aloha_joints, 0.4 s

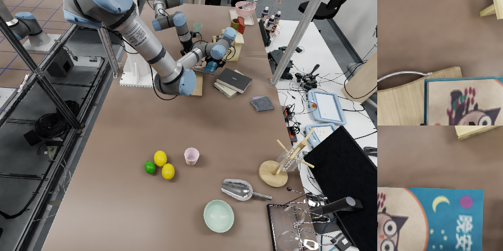R joints 39 -33 66 -77 134 -15, 516 12 103, -23 24 -94, 95 -16 -27, 71. L joints -19 -125 -105 -93 -84 -155, 382 69 99, 33 -7 -94, 92 -21 34, 56. Camera 388 -1142 997, -1 57 -82, 100 6 3
[-0.323, -2.174, -1.841, -1.618, -1.458, -2.705, 0.64, 0.688, -0.584, 1.149, -1.349, 2.345, -0.260, 0.80]

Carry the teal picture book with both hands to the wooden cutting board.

[-0.274, -2.142, -1.878, -1.595, -1.403, -2.798, 0.63, 0.644, -0.584, 1.166, -1.362, 2.331, -0.299, 0.80]
